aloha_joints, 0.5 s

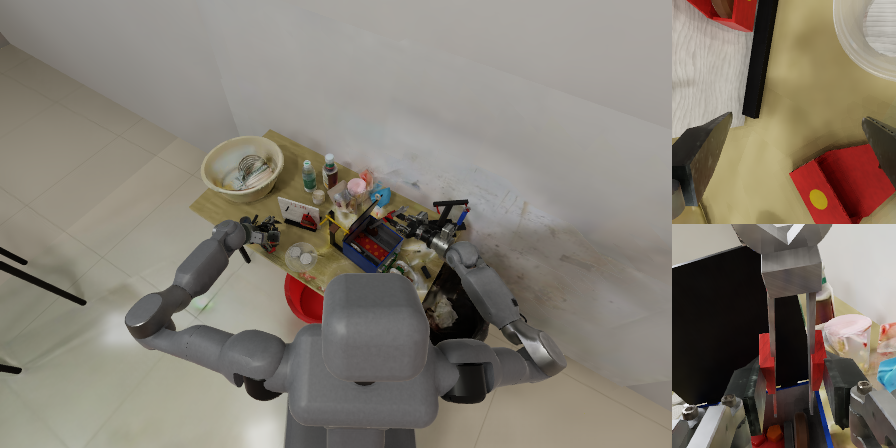R joints -47 36 4 97 57 -9 -27, 572 -131 215, 62 76 -18, 75 -65 -15, 37. L joints 6 -23 42 -89 -1 -5 39, 564 307 78, 47 -39 -79, -83 12 -55, 84. Camera -101 48 1292, 51 2 -86, 2 -100 -1
[0.109, -0.404, 0.725, -1.554, -0.026, -0.082, 0.682, 0.95, -0.815, 0.625, 0.073, 1.689, 1.001, -0.150, -0.475, 0.42]

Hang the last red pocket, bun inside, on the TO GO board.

[-0.028, -0.463, 0.781, -1.523, 0.236, -0.191, 0.909, 0.96, -0.815, 0.625, 0.073, 1.689, 1.001, -0.150, -0.475, 0.38]
